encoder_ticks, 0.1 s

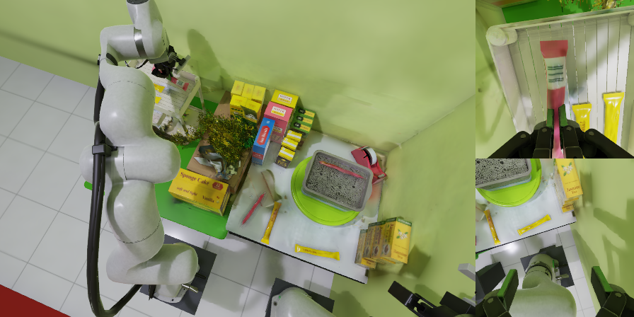R joints -14 -75 -10 -138 -9 79 -4, 149 -369 506, 25 -7 -97, -26 -96 0, 91. L joints 19 30 5 -75 -3 105 127, 656 522 283, 1 0 -100, -98 18 -1, 10. Camera 107 26 1134, 33 12 -93, 34 -94 0
1887,1197,1938,480,1950,2943,2006,91,2265,2391,2106,1194,2014,3247,3489,10

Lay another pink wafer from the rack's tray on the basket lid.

1887,1197,1938,480,1950,2943,2006,91,2265,2388,2105,1195,2015,3240,3486,9
